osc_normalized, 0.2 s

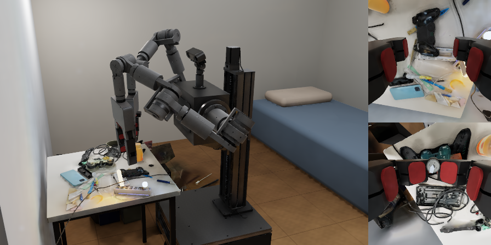R 368 -284 55, 0 -1 -100, 35 94 -1, 2. L 464 48 127, -7 -9 -99, -11 99 -8, 106. Base. Camera 707 1596 861, -31 -89 -34, -95 33 0

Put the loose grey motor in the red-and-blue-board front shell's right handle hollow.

[-0.032, -0.078, -0.005, -0.005, 0.005, 0.106, 1.00, 0.000, 0.000, 0.000, 0.000, 0.000, 0.000, -1.00, 0.000, 0.000, 0.000]
